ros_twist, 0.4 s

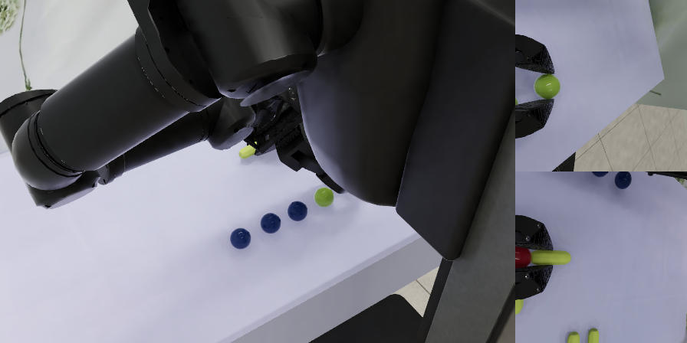R 341 1 19, -6 68 -73, 100 8 0, 18. L 172 -85 34, -29 -64 -71, -91 42 0, 34. Camera -402 466 823, 60 -38 -70, -53 -85 0

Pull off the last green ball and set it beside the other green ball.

right_twist: {linear: {x: 0.000, y: 0.000, z: 0.000}, angular: {x: 0.00, y: 0.00, z: 0.00}}
right_gripper: {position: 0.007}
left_twist: {linear: {x: 0.000, y: -0.001, z: -0.020}, angular: {x: 0.00, y: -0.01, z: -0.01}}
left_gripper: {position: 0.055}
